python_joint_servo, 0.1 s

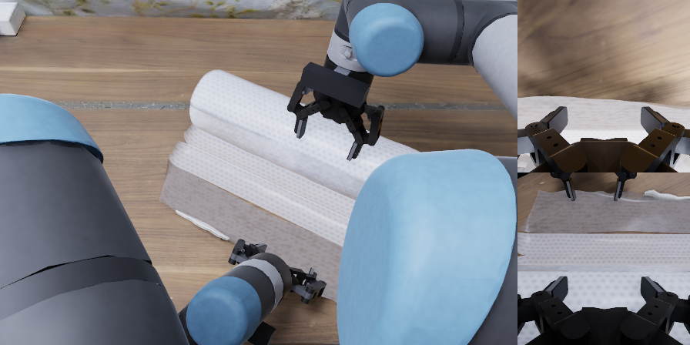R joints -183 -62 86 -96 -82 -156, 584 -108 125, -30 16 -94, 47 88 0, 85. L joints -239 -59 144 -209 -72 155, 424 -46 12, 55 -30 -78, 48 88 -1, 85. Camera 109 -3 790, 53 1 -85, 1 -100 0
right.servo_j([-3.188, -1.083, 1.504, -1.676, -1.423, -2.722])
right.gripper.move(0.085)
left.servo_j([-4.171, -1.032, 2.506, -3.649, -1.252, 2.709])
left.gripper.move(0.085)

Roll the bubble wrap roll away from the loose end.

right.servo_j([-3.204, -1.039, 1.442, -1.652, -1.428, -2.735])
left.servo_j([-4.171, -1.032, 2.506, -3.641, -1.253, 2.707])
